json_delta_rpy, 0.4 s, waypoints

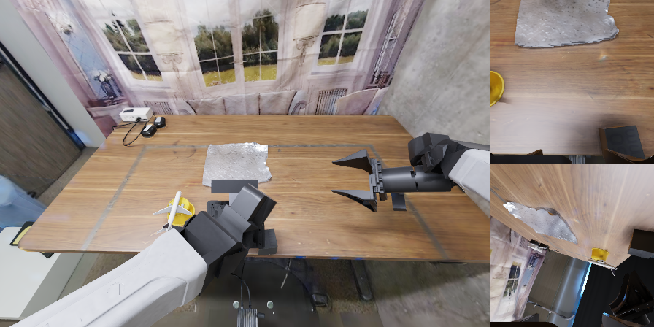R 416 -197 208, 35 77 -53, -93 19 -32, 74. L 311 52 102, 65 1 -76, 1 -100 0, 74. Camera 112 24 572, 69 2 -72, 1 -100 -1

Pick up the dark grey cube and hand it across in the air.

{"right": {"position": {"x": -3.4, "y": -6.2, "z": 8.4}, "rotation": {"roll": 0.7, "pitch": 5.6, "yaw": -6.1}}, "left": {"position": {"x": -15.6, "y": -41.8, "z": -6.6}, "rotation": {"roll": 0.6, "pitch": 3.9, "yaw": 3.8}}}
